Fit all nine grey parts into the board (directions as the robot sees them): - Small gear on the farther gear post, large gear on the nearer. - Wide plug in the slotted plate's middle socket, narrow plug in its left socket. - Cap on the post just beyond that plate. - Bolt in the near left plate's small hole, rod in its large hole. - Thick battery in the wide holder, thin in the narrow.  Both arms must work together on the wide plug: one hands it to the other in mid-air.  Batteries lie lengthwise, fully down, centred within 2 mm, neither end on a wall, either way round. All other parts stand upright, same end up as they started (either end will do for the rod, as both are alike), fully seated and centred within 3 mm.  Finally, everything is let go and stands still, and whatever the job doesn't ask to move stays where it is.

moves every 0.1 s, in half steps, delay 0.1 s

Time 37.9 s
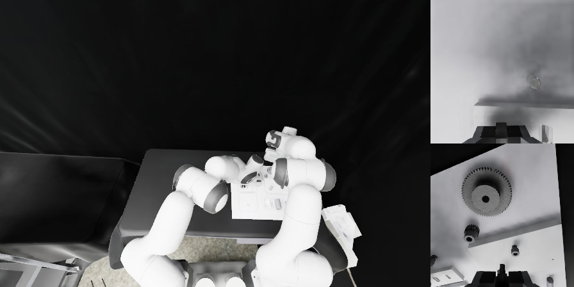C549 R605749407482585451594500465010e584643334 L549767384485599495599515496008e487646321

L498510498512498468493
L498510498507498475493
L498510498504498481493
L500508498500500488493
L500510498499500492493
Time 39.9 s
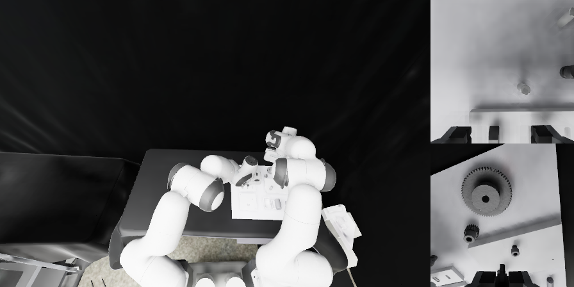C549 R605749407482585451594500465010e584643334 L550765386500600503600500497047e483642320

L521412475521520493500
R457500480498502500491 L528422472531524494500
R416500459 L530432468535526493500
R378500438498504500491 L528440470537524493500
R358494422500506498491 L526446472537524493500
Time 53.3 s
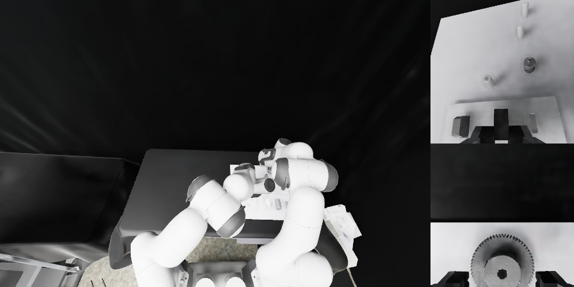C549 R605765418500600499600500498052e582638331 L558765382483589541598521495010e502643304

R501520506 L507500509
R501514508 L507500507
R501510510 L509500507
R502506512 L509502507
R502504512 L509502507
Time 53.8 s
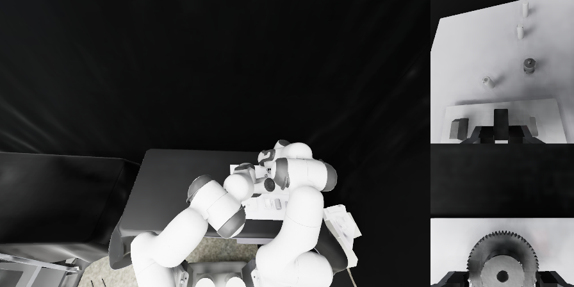C549 R605767417500600498600500498052e582640332 L558765383483589541598521495010e502643304

R502504512 L507504507
R501506510 L507504507
R499506506 L507506505503498492491
R499504504 L505508505508498485491
L503508504513498476491
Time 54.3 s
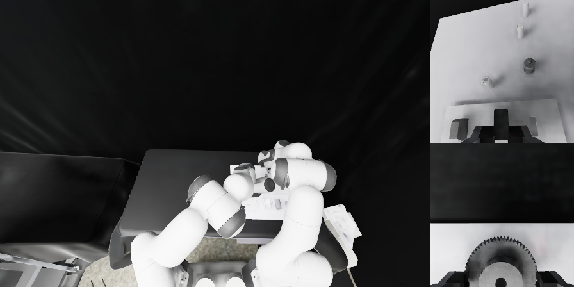C549 R605768418501600500600499498052e582640333 L558766383484590541598520495010e502643304

L502510502517498474491
L502508498519500473491
L501508496519500475491
L499508496515500480491
L499508494514498484491
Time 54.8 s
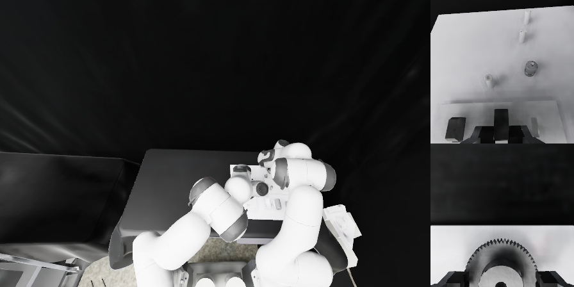C549 R605768419501600500600499498052e582641333 L558767383497587548600505497010e504643301

L499508494509498491491
L501506492505500495491
L499504494
L499502496
L499502496
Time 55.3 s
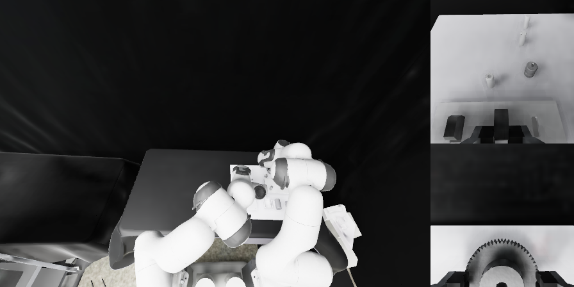C549 R605768419501600500600499498052e582641333 L558767383501585552600501497010e507645298

L499502496
L499502496
L499502496
L499502496
L499502496
L499502496
L499502496
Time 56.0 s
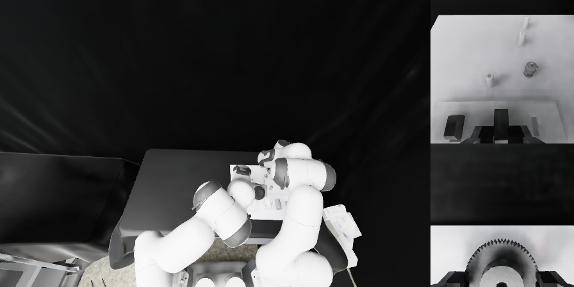C549 R605768419501600500600499498052e582641333 L557767382502585553600500497010e507645298

L499502496
L499502496
L499502496
R500498498500500500460 L500498498500500500514
R500498498500500500460 L500496500500500500513
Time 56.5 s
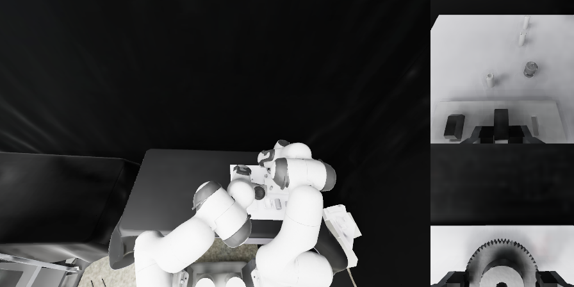C549 R605768419501600500600499498044e582641333 L557767382502585553600500497010e507645298

R500486498500500500465 L500484500500500500512
R500478498498500500469 L500472500
R497466496498500502469 L498460502
R495454495498500502469 L498448502
R481446491499500506490 L485434496498500500500
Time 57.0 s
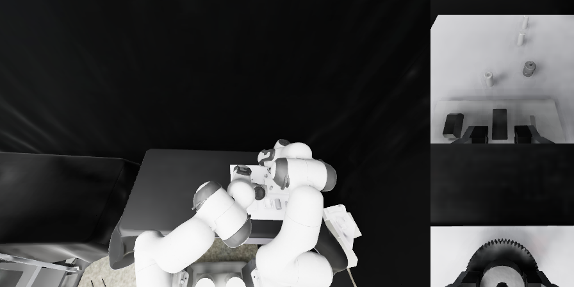C549 R605766419501600500600499498032e582639332 L558767382502585553600499497021e506644298

R464440485500500512490 L468426488496500501500
R438450474499500520490 L438426476490500503500
R421460466500498526490 L415430467488500504500
R422470462500496526490 L406434464486500504500
R422478460502494528490 L400438459484500504500
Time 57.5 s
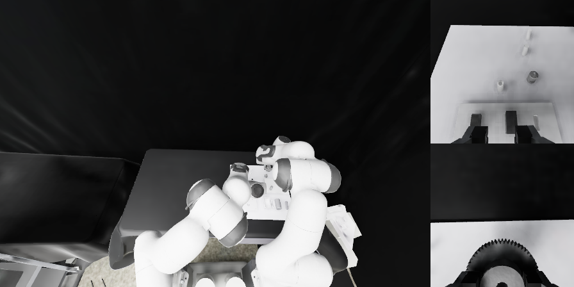C549 R594758418491600501599509496032e581634328 L553760381502586551600498498021e501638297

R424482460502494530490 L399440455484500502500
R422486460502494530490 L398442451484500502500
R433488465502496528490 L398442447482502500500
R441490468501496524490 L400442445482502500500
R450490473501496522490 L400442447484502500500
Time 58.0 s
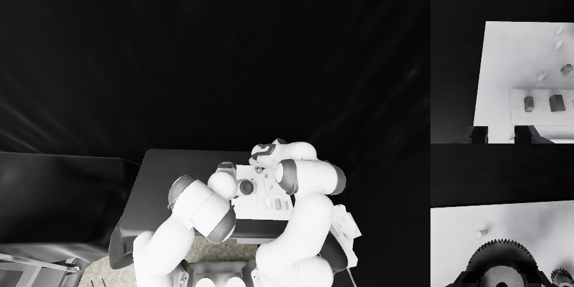C549 R578756413473596501596527496032e582630324 L537754375500590544600500500021e490627296

R463494477502494518490 L398440447484502500500
R471496480502494514490 L400442447484502500500
R477498483502494512490 L400444445484500500500
R484504486501496510490 L400444445482500500500
R490510487503496508490 L398444445482500500500
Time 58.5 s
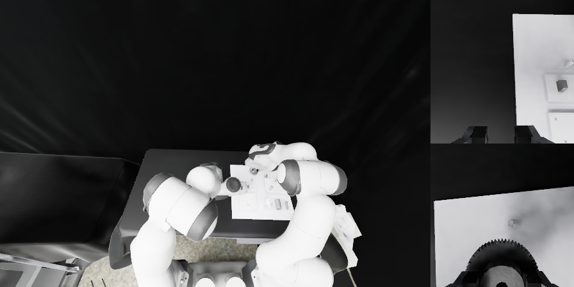C549 R569757410463593501593537496032e582630323 L521748369501593537600499500021e475618293

R493516491503496508490 L399444443484500500500
R499520496503496506490 L399446443484500500500
R505522503505496503490 L399446441484500500500
R508524511505496503490 L401448441484502498500
R508526513504496501490 L401448439484502498500
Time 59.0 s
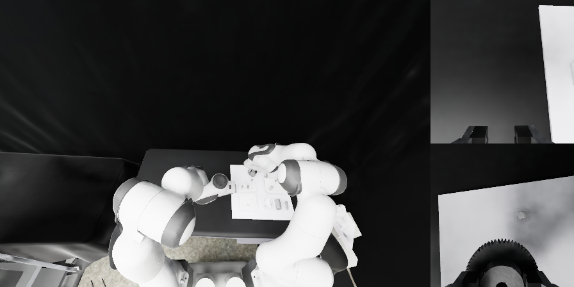C549 R567758408461592500592539496032e583630324 L505742363499596529600500501021e460611287

R508524515 L399448439484502498500
R507522519504498501490 L399448439484502498500
R507520521504496501490 L401450439483502496500
R507520521505496503490 L403450437483502496500
R507518521506496501490 L405452436483502494500
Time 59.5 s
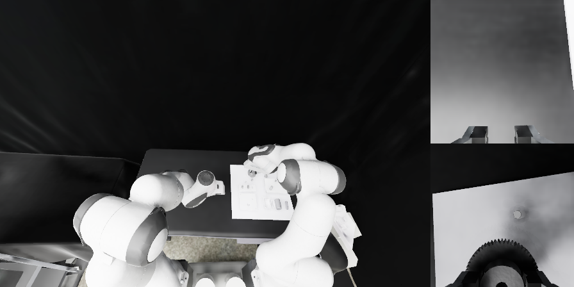C549 R567761408461592500592539496032e583631325 L488735357498598521600502502021e445608275

R507518519506496501490 L406454436483502494500
R507518519504496501490 L408454434483502492500
R507516519504496501490 L410456434483502492500
R507514519504496501490 L412456433483504490500
R506514517504496501490 L416458435485504490500
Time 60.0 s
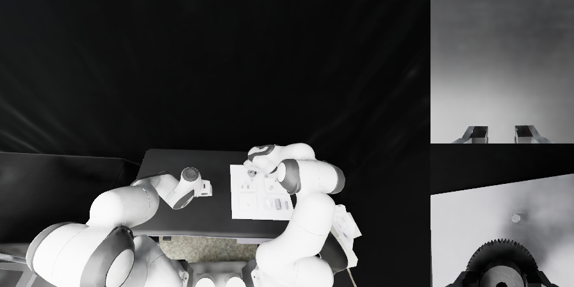C549 R567762408461592500592539496032e583632326 L470729350495599512600504504021e430609261

R506512515504496501490 L427462437486504490500
R508512515504496501490 L446468443488504489500
R508510513 L456482447490506489500
R505508509 L465492452490506489500
R503506506 L468500456491506491500e462532441
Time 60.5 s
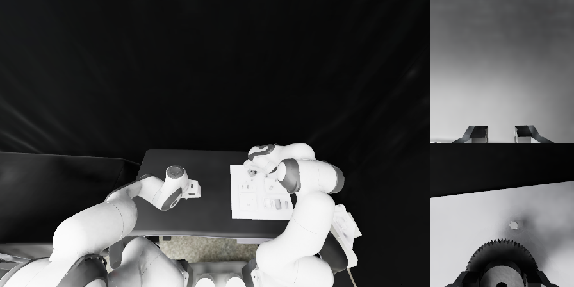C549 R567763410460592501592540497032e584634327 L457724345496600506600503505021e420613247

R500504502 L472500459491506491500e467530448
L477500463493508493500
L479498465495508495500
L481498466497508494500
L481498466497508494500
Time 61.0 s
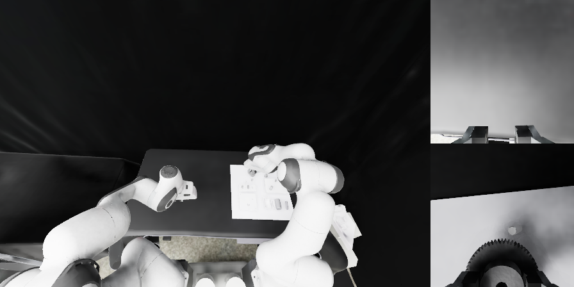C549 R567763411460592501591540498032e585634327 L452725342498600502600502506021e418615244

R501500496 L479498466497508494500
R501500496 L484496468497508494500
R503500495 L490496471497508494500
R504500497 L496494472499508494500e472526457
R504500497 L498494474499510494500e474526459
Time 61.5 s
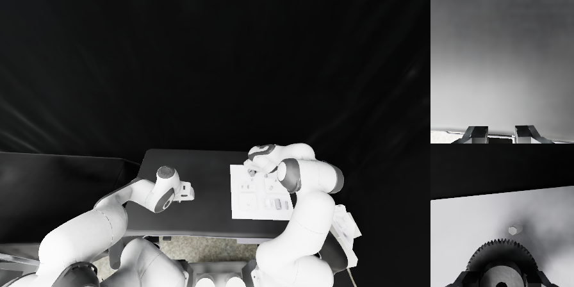C549 R567763411460591501591540498032e585634327 L450725341498600500600502507021e417616242

R504500497 L500494474499508494500
R504500497 L504494473499508494500
R501500496 L505494479501508494500
R501500496 L504492487501506494500
R501500496 L501492494
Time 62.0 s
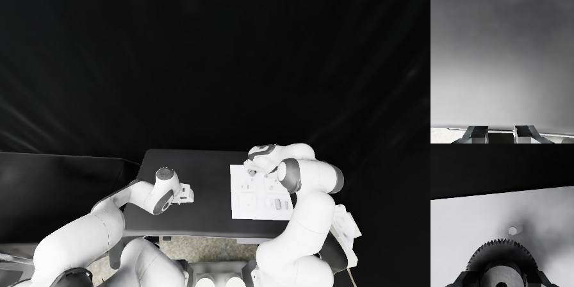C549 R567763411460592501592540498032e585634327 L450726338499600499600501503021e415617240

R501500496 L498494500
R501500496 L496496503
R501500496 L496500503
R501500496 L498502502
R501500496 L498504502
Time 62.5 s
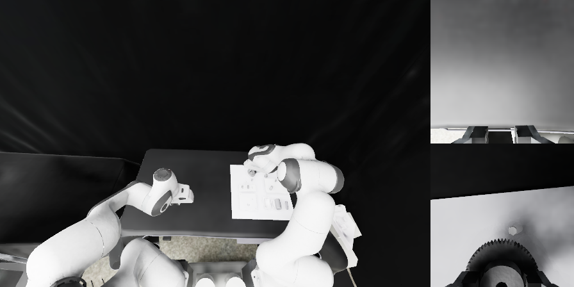C549 R567763411460592501592540498032e585634327 L450724337501600500600499502021e414619237

L498504502
L498504502
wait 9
L501500504
L501498506
L501496506
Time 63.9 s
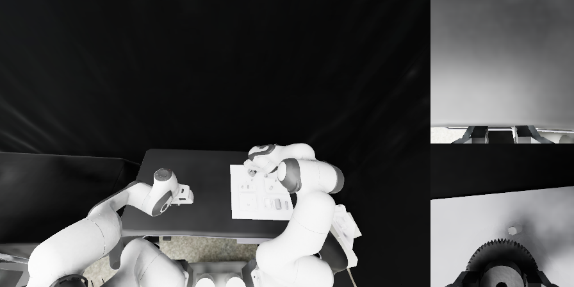C549 R567763411460592501592540498032e585634327 L449725337500600499600500502021e414619238

L503496506
L503498504
hold
hold
hold
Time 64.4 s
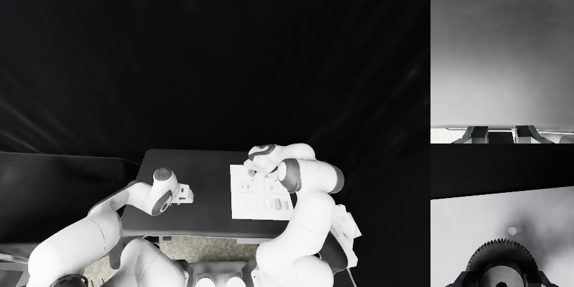C549 R567763411460592501592540498032e585634327 L449725337500600500600500502021e414619238

R495502497
R492504497
R488506498
R483506496
R483508496
R481508496
R481510496
R483510496
R485512496496500488490
R485514496497500476490
R485514496497502466490
R487516496499502460490
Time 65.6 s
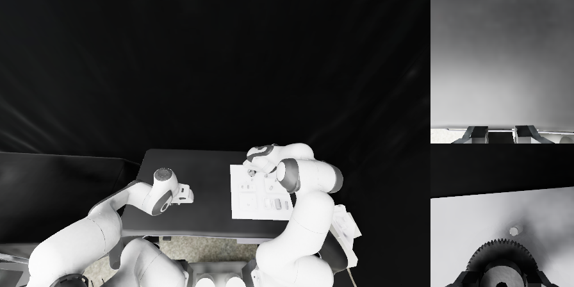C549 R567764411465594500594535499032e583634328 L449725337500600500600500502021e414619238

R490518497498502458490
R492520497498502458490
R494522497498502458490
R496524499498502458490
R498526498500502470490
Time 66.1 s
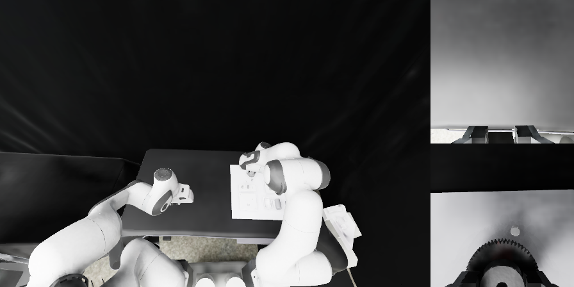C549 R566765411490600500600510499032e572633328 L449725337500600500600500502021e414619238

R498528498500502482490
R498528498499502492490
R500526500
R498520500
R498518500
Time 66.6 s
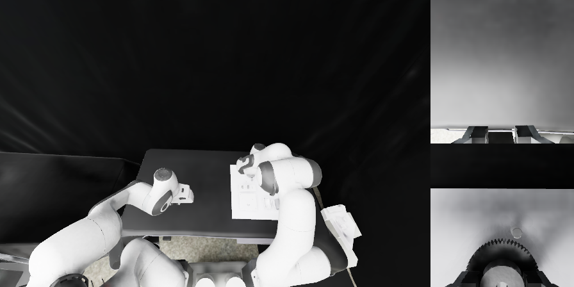C549 R566767411499600500600501499032e566635329 L449725337500600500600500502021e414619238

R498514500
R498510502
R498510502
R498510502
R498510502
R498510502
R498510502
R498510502
R498510502
R498510502
R500502500500502498517
R500496500500500500517
R500484500500500500516
R497470505
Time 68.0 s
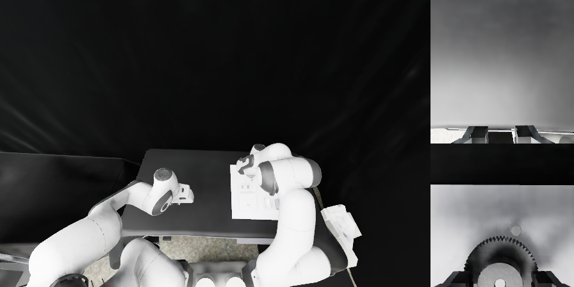C549 R566768410499600499600501499048e566635329 L450725337500600500600500503021e414619238

R494450513
R492438513
R513434508
R535436503
R572450496502500500500
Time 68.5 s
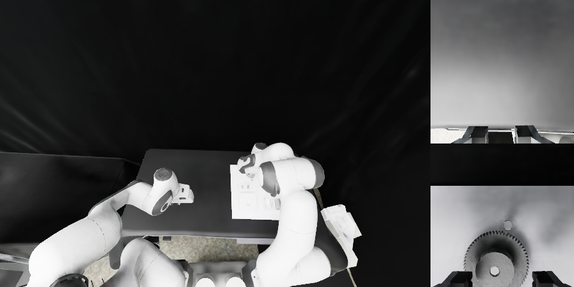C549 R568764409499600499600501499047e567632327 L450725337500600500600500503021e414619238

R602462492
R606476492502500498500
R596484493
R570500498
R551512505
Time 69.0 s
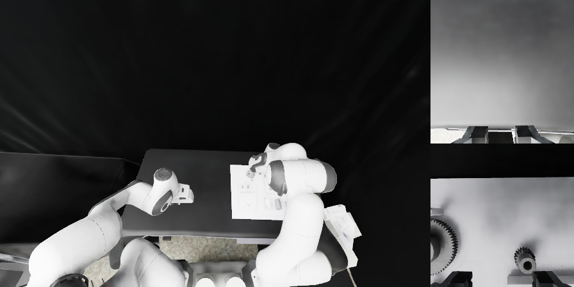C549 R588762405500600498600499497047e574630324 L450725337500600500600500503021e414619238

R524510513
R507506521
R493502525
R490498528506500499500
R490496530506500499500
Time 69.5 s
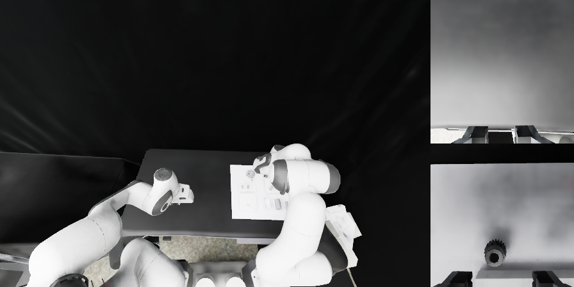C549 R594764403501600498600499497047e576630325 L450725337500600500600500503021e414619238

R489496526
R489498522
R492500515
R497502508
R501502504
